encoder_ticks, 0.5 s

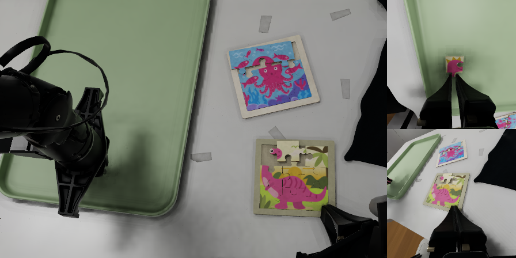R joints 87 126 -13 45 -64 41, 155 -69 15, 66 46 -59, 29 -89 -36, 0. L joints -19 98 -30 3 24 -107, 211 240 28, 4 1 -100, 100 -8 4, 6. Camera 1 0 709, 36 15 -92, 6 -99 -14
3035,3478,1906,2564,1321,2518,0,1835,3160,1705,2084,2320,826,6

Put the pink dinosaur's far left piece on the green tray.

3029,3469,1903,2561,1345,2505,0,1838,3173,1716,2091,2309,816,2
